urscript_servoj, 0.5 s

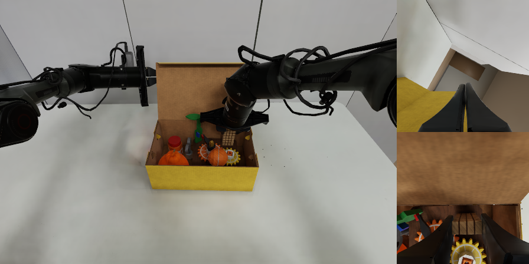R joints 32 118 -85 -22 39 48, 447 -99 97, 45 1 -89, -4 -100 -3, 32. L joints -1 146 -124 -85 64 -12, 584 78 184, 35 -92 -19, 50 0 87, 0. Camera 15 -16 491, 73 1 -68, -1 -100 -2
servoj([0.5605, 2.0543, -1.4780, -0.3926, 0.6822, 0.8349]) # right
rq_move(173) # right
servoj([-0.0138, 2.5419, -2.1709, -1.4893, 1.1217, -0.2034]) # left
rq_move(255) # left

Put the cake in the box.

servoj([0.5568, 2.0801, -1.4575, -0.4013, 0.6804, 0.8402]) # right
rq_move(255) # right
